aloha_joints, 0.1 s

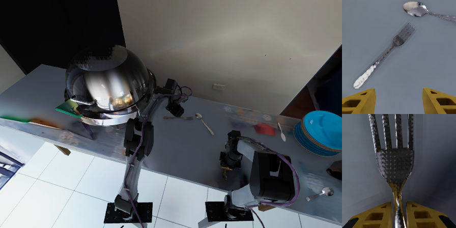R joints -9 87 41 -45 0 8, 209 -262 6, -3 1 -100, -29 -96 0, 9. L joints -21 128 121 -56 15 24, 489 -1 143, 32 -40 -86, -75 -66 3, 43. Camera -115 68 850, 63 -3 -77, -2 -100 3
[-0.361, 2.238, 2.111, -0.972, 0.265, 0.416, 0.46, -0.159, 1.512, 0.710, -0.794, -0.003, 0.143, 0.10]

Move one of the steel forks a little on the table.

[-0.342, 2.470, 2.279, -0.888, 0.394, 0.604, 0.45, -0.154, 1.510, 0.709, -0.777, -0.007, 0.122, 0.00]
